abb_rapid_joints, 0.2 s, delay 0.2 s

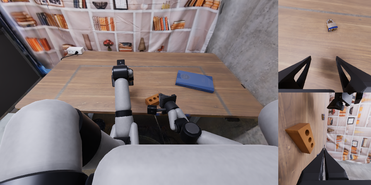R joints 1 54 -54 -136 -69 43 -3, 467 -58 97, 93 28 -22, 21 6 98, 1. L joints 4 -16 -5 -123 -21 82 -1, 591 157 86, 66 8 -75, 12 -99 0, 73. Torso joints 680. Base. Camera 62 58 541, 69 0 -72, 0 -100 0
T_ROB_R: MoveAbsJ [0.8,54.4,-54.4,-136.4,-68.9,43.0,-3.2], vmax, fine, tool0;
T_ROB_R: g_MoveTo 0.8;
T_ROB_L: MoveAbsJ [3.9,-15.8,-5.0,-123.0,-20.6,82.3,-1.2], vmax, fine, tool0;
T_ROB_L: g_MoveTo 72.8;
Set_torso [680.0];
Set_base [0.0,0.0,0.0];

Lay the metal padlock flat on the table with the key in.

T_ROB_R: g_MoveTo 0.0;
T_ROB_L: g_MoveTo 73.4;
Set_base [18.4,-5.0,0.0];
